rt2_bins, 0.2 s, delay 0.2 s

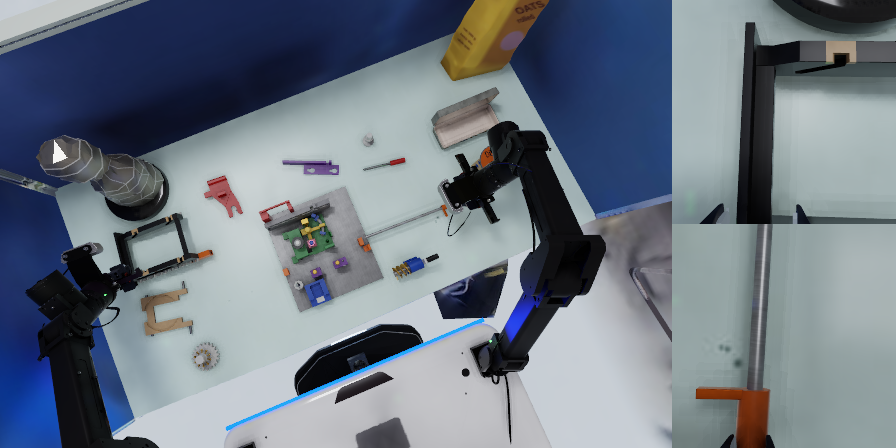R 359 -367 41, -8 47 -88, 100 1 -9, 13. L 493 404 67, 48 -12 -87, -3 -99 13, 30. Camera 284 -35 968, 14 -6 -99, -37 -93 0

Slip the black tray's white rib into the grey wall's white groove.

0 128 128 128 128 128 128 255 129 129 127 127 128 128 168
